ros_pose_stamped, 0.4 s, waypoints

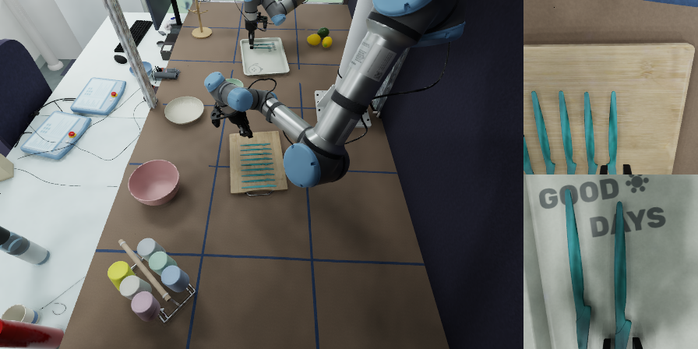R 492 -555 17, 0 -1 -100, 0 100 -1, 22. L 456 273 87, -37 -4 -93, 10 -99 0, 16. Camera 375 1115 994, 2 -57 -82, -100 -3 0
right_pose: {position: {x: 0.4923, y: -0.5554, z: 0.0171}, orientation: {x: 0.001, y: -1.000, z: 0.003, w: 0.000}}
right_gripper: {position: 0.0216}
left_pose: {position: {x: 0.4560, y: 0.2732, z: 0.0872}, orientation: {x: 0.980, y: 0.050, z: -0.191, w: 0.012}}
left_gripper: {position: 0.0159}

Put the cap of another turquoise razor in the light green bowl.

right_pose: {position: {x: 0.4921, y: -0.5558, z: 0.0170}, orientation: {x: 0.001, y: -1.000, z: 0.003, w: 0.000}}
right_gripper: {position: 0.0000}
left_pose: {position: {x: 0.4560, y: 0.2743, z: 0.0872}, orientation: {x: 0.980, y: 0.051, z: -0.191, w: 0.012}}
left_gripper: {position: 0.0269}
